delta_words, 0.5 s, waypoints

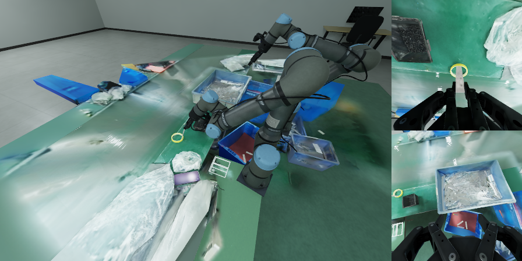R 419 399 1142, -36 90 25, 59 1 80, 87. L -68 663 724, -48 87 15, -31 0 -95, 24. Camera 803, 0 70 72, 100 0 0

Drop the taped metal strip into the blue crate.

R right 0 tipaway 0 open 1 L right 84 up 3 near 18 ccw 1 tipright 1 close 24
